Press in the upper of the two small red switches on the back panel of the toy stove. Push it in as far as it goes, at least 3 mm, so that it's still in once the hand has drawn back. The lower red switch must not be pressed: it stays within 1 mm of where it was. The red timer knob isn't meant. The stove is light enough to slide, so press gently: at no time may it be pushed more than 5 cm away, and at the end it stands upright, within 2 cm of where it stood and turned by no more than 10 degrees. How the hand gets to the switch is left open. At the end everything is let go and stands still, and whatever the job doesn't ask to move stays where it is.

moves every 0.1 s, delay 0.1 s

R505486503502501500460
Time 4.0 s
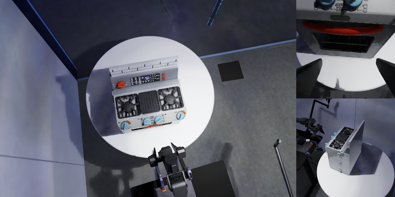C573 R519812283479563575596500527087

R510472507503502501460
R514457511506502502460
R517450513507502502475
R519448516507503501500
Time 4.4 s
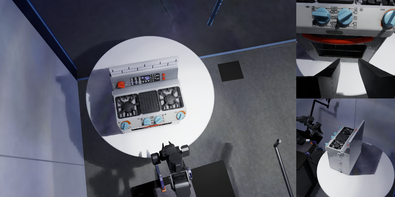C573 R523800286480558579597500524027

R519449519507503501500
R519457529507503501500
R519465538507503502500
R518479547506503502500
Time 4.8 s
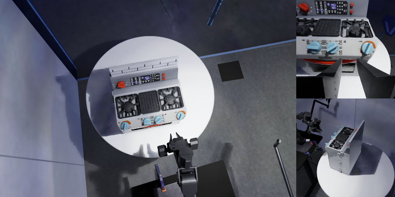C573 R531782296483550585598500520024

R516489552506503502500
R514495547505502501500
R512498541505502501500
R508498529503501501500
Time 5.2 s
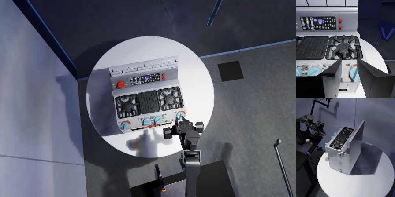C573 R538779316485544589599501516024

R506499521502501500500
R503499510
R501500503
hold
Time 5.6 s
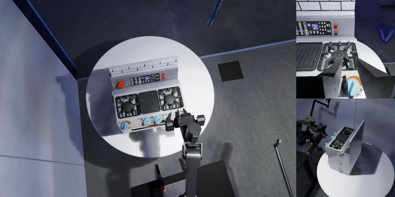C573 R540779323486542590599500516024

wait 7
R501510507499499500500
R501520514497499500500
R502528519495499500500
R502530520495498500500
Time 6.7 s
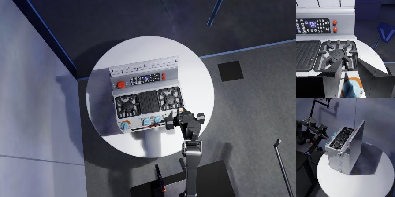C573 R540783326485544589599501516024

R500527516497498500500
R499524512
R498518508
R498513506
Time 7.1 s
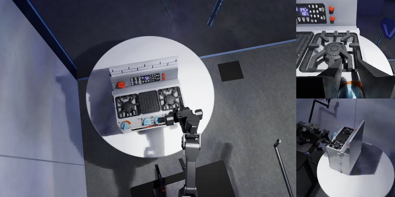C573 R540794332483547587598502518024

R500506503
R500503501
hold
hold
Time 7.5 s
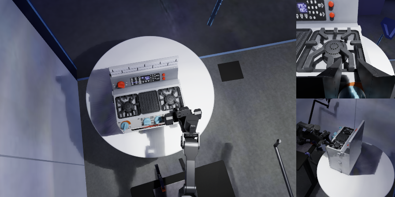C573 R540797333483547587598502518024

hold
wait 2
R500500500499500500477
R500499500500500500477
R500499500500500500489
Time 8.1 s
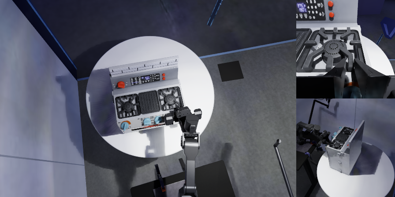C573 R540797333483547586598502518012

R500500500500500500490
R500499500500500500490
R500500500500500500490
R500499498500501500490
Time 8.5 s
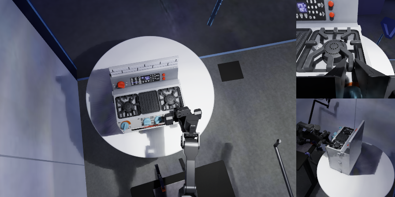C573 R540797333483547586598502518011

R499501495500502500490
R498501492500503500490
R498501490499504501490
R499500489499504501490
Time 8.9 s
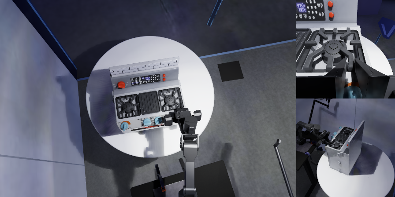C573 R540797331486547587599501515011

R498501490500504500490
R498500492500503500490
R498501493499502501490
R499501496
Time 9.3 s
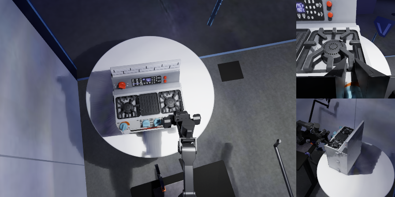C573 R539797328491547588600501510011

R499501498
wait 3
R498499499
hold
hold
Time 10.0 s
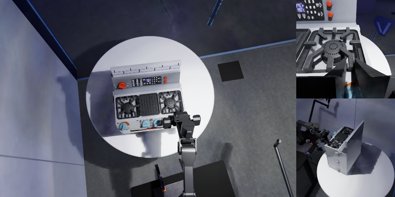C573 R539797327491548587600501509011

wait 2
R500500500500500500514
R500500500500500500506
R500500500500500500506
R501500500500501499494
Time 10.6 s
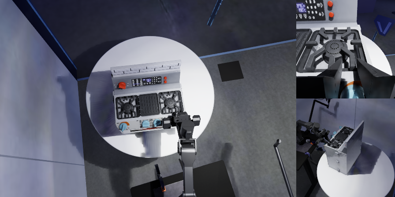C573 R539796327491548587600502509018

hold
hold
hold
hold
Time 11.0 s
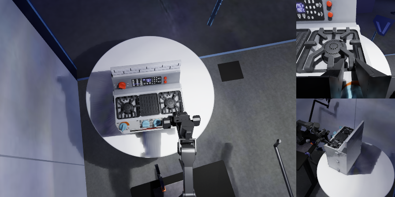C573 R539796327492548587600501508017

R500485501501500500506
R500471502501500500506
R497466516508503500540
R496472530514506500540
R495486540518508500540
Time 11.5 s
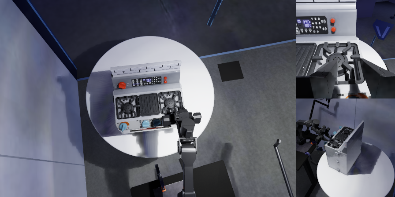C573 R538786331493541591600501508047

R496494541519508500528
R496498541520508500515
R496500540519509500500
R495501535517508501500
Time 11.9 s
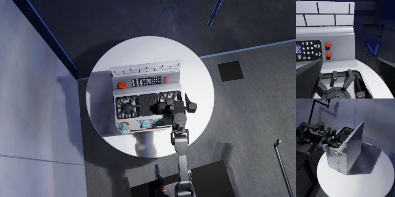C573 R536783348503516599600499497087

R497500530515507501500
R498500522510505500500
R500499515507504499500
R500500507503502500500
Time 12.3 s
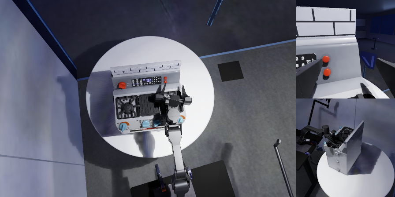C573 R534784359511498599599501489087

R501501503
hold
hold
hold
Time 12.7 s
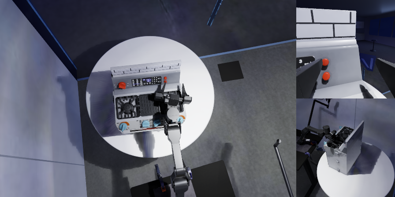C573 R534784360512496599599501488087

R501502500
hold
hold
hold
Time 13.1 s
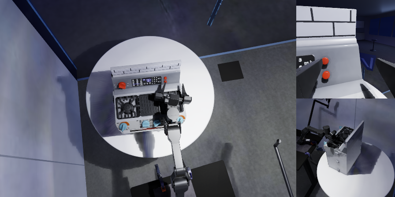C573 R534784360512496599599501488087

hold
R501500502
R501501504
R501502505
R500502503
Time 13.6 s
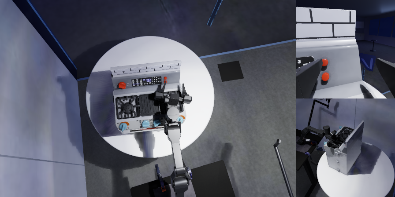C573 R534784361512496599599501488087

R501503503
R500503504
R500503505
R500501503
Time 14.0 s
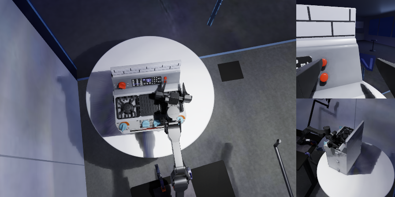C573 R534785362513496599599501487087

R500502503
R500502504
R499502505
R499502504
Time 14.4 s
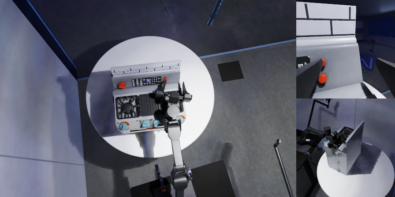C573 R535785364513496599599501487087

R499502503
R500502504
R499502504
R499501503
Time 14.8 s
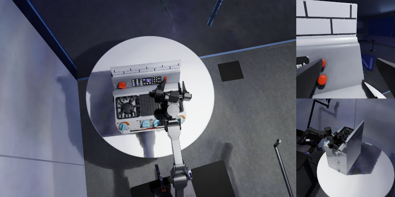C573 R535786365513496599599501487087

R499503503
R499502504
R499502504
R499502502
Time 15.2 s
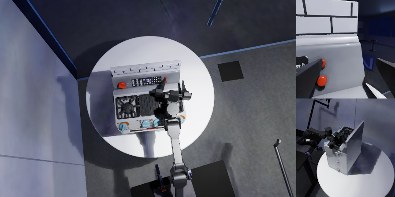C573 R534786366513496599599501487087

R500500500
R500500500
hold
hold
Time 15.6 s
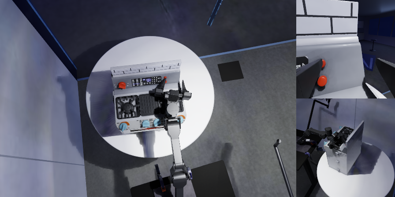C573 R534786366513496599599501487087

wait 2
R501496489
R503492477
R502484464
R501477457
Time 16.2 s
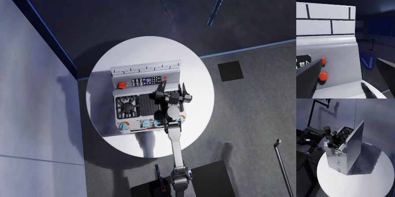C573 R535784361513497599599501487087

R500480462
R500483470
R499492485
R500499495
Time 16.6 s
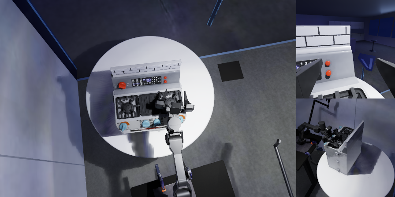C573 R535776347512495599599501488087

hold
hold
hold
hold
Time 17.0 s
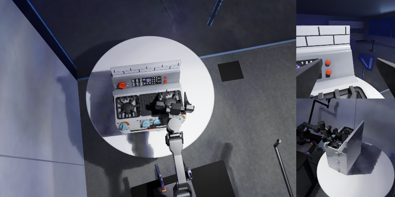C573 R535776347512496599599501488087

hold
hold
hold
hold
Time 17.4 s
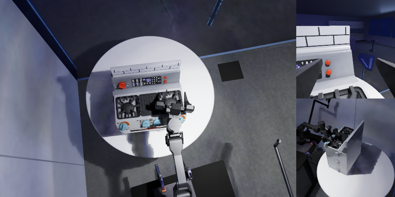C573 R535776346512496599599501488087

hold
hold
hold
hold
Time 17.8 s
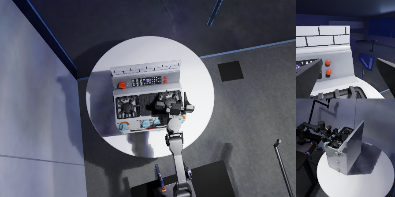C573 R535776346512496599599501488087

hold
hold
hold
hold
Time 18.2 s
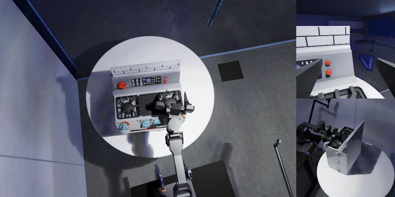C573 R535776346512496599599501488087

done
